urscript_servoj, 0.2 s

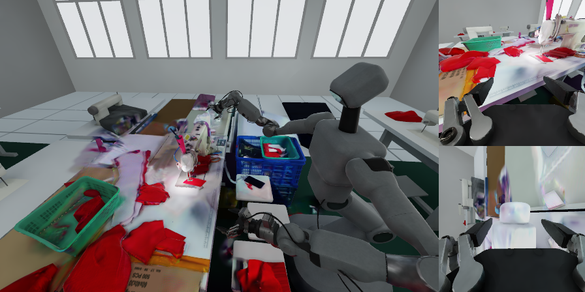R joints 1 57 40 51 90 -21 65, 740 -663 214, 69 -32 -65, -69 -2 -73, 99. L joints 73 -11 -17 -114 -70 -1 -1, 543 277 110, 86 -40 -32, -42 -91 0, 100. Camera 491 794 815, 10 -84 -53, -99 -11 -1
servoj([0.0179, 0.9907, 0.7034, 0.8987, 1.5725, -0.3604, 1.1376]) # right
rq_move(3) # right
servoj([1.2714, -0.1865, -0.3014, -1.9953, -1.2227, -0.0236, -0.0214]) # left
rq_move(1) # left

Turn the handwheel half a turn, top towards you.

servoj([0.0459, 0.9770, 0.6766, 0.8427, 1.5747, -0.3549, 1.1103]) # right
rq_move(0) # right
rq_move(0) # left
